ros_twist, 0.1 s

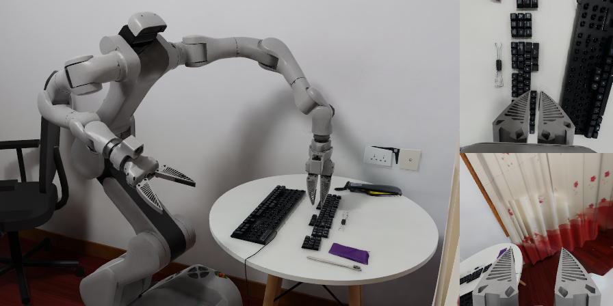R 357 -273 244, 94 -2 -35, -12 -95 -28, 119. L 522 327 34, 0 0 -100, -97 -25 0, 23. Base. Camera 1195 -1260 842, -52 78 -34, 83 56 0

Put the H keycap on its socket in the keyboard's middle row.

right_twist: {linear: {x: 0.000, y: 0.000, z: 0.000}, angular: {x: 0.00, y: 0.00, z: 0.00}}
right_gripper: {position: 0.119}
left_twist: {linear: {x: 0.009, y: 0.004, z: -0.010}, angular: {x: 0.01, y: -0.04, z: -0.01}}
left_gripper: {position: 0.023}
cmd_vel: {linear: {x: 0.000, y: 0.000}, angular: {z: 0.00}}
